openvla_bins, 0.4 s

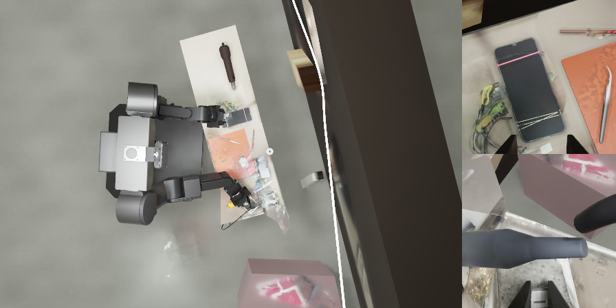R 90 264 1974, 51 62 60, -78 63 0, 10. L -32 -169 1834, 56 3 83, -5 100 0, 31. Base. Camera 2005, 3 0 -100

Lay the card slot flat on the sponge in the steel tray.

133 137 133 122 127 124 15 128 128 128 128 128 128 82 128 128 128
